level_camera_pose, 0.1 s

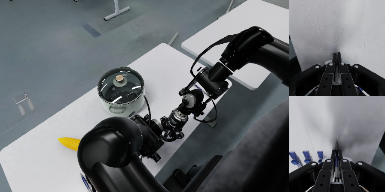R 105 708 245, -28 93 -24, 65 0 -76, 8. L 15 709 167, -1 100 -1, -66 0 76, 5. Camera 725, 0 83 56, 100 0 0
R526677311472593476565500424008 L504677292499600499434500576005

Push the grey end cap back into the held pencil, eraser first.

R526677311472593476565500424000 L504677292499600499435500576000
